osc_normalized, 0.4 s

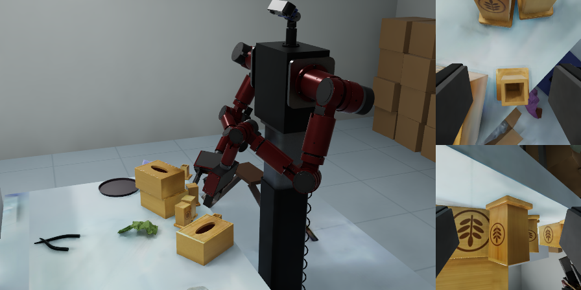R 365 -20 52, 61 55 -57, -67 74 0, 70. L 430 266 124, 24 -26 -94, -74 -68 0, 52. Camera 940 1743 901, -32 -88 -34, -94 34 0

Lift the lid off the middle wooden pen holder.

[0.000, 0.000, 0.000, 0.000, 0.000, 0.000, -0.78, 0.368, -0.193, 0.051, -0.072, -0.059, -0.203, -0.33]
